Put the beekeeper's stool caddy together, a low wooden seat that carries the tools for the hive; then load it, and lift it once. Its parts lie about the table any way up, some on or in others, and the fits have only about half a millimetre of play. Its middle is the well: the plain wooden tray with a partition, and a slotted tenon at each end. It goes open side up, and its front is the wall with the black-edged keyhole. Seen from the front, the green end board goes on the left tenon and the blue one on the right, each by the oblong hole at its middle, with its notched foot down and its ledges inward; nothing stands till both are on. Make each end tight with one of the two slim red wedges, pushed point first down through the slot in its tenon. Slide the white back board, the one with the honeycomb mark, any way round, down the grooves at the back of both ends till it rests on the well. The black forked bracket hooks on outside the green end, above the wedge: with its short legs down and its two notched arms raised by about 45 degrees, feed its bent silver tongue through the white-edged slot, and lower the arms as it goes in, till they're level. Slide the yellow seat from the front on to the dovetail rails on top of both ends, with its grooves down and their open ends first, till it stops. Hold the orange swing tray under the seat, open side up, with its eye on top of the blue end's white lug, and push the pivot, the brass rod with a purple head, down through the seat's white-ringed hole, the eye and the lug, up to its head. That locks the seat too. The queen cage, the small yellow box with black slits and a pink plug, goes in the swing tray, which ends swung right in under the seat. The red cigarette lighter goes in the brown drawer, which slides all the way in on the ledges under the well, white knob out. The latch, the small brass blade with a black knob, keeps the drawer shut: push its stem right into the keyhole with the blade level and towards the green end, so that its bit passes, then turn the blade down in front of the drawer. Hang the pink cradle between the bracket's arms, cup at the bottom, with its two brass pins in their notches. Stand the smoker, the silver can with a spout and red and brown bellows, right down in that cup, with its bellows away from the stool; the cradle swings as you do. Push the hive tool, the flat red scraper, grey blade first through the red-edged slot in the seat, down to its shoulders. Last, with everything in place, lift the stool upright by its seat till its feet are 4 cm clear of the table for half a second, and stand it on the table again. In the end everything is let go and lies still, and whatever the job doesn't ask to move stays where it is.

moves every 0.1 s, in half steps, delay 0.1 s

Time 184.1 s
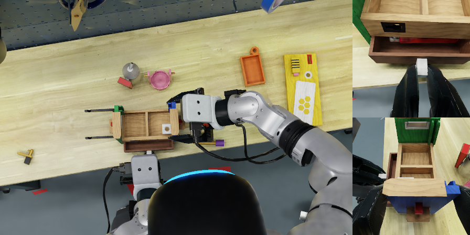C581 R498730287414551495494500600066e564687260 L491751271498562578600495507010e457700215

R539548491489508479490 L500534448484504505491
R539548491489508479490 L498536444484504505491
R539548493489508481490 L498538440482504505491
R539548493489508481490 L499540436482504505491
R539548493489508481490 L501540436479504507491
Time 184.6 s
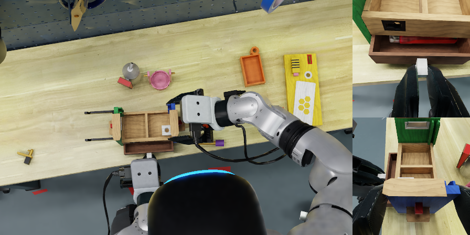C581 R498730286414551494493500600066e564687260 L491751270498560580600494507010e457700214

R538548495489510479490 L500538442479504507491
R538548495489510479490 L498538444479506507491
R538548495489510479490 L498538446479506507491
R538548495489510479490 L498538446479506507491
R538548495489510479490 L498538446477506506491
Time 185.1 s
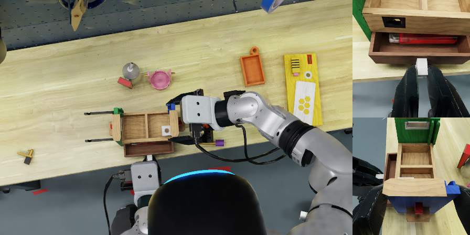C581 R498730286414551494493500600066e564687260 L492751269498560580599493507010e458700213

R538548495489510479490 L498538446477506506491
R538548495489510481490 L498540446477506506491
R538548495489510481490 L498540446477506508491
R538548495489510481490 L497536452479504507491
R538548495489510479490 L497530460481504507491
R538548495489510479490 L496526466484504505491
R538548495489510479490 L498524472486504505491
